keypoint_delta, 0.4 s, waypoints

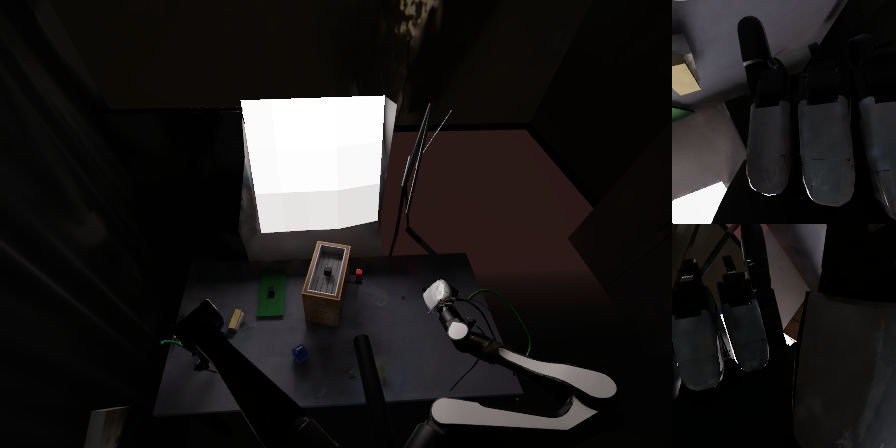R 381 965 500, 34 92 20, 30 9 -95, 65, tips 14 115 76, 16 25 82, 19 75 9, 38 72 0, 53 70 -9. L -424 1110 421, 20 97 17, -68 1 73, 59, tips 26 -117 71, 27 -32 75, 21 -77 4, 37 -74 -6, 52 -73 -17. Camera 1165, 1 74 67, 100 -1 0

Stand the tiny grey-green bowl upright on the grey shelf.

R500500500501500496499500504t500500500i500500500l500500500 L504540506496498509505500498t500501500i500499500
